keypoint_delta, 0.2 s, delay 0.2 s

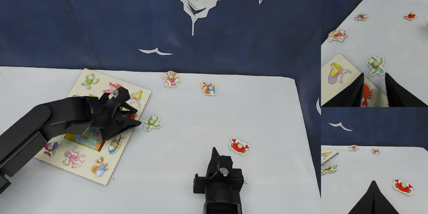R 127 669 235, 3 26 97, 100 0 -3, 0. L -67 691 339, 77 59 25, 31 0 -95, 34. Camera 747, 0 88 47, 100 0 0

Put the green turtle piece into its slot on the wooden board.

R500500500 L503502497500502494498502503
